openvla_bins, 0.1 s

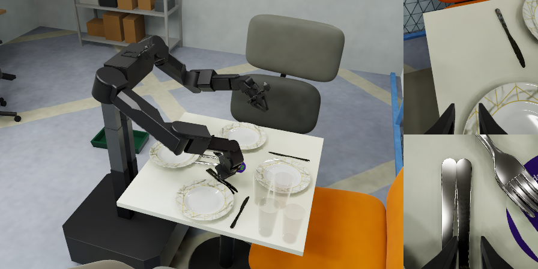R 92 192 1857, -28 51 81, 80 -34 49, 23. L 331 -132 2092, 60 80 3, -57 46 -68, 22. Camera 1221, 0 -83 -56

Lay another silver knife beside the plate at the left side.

128 128 128 128 128 128 58 128 128 128 128 128 128 55
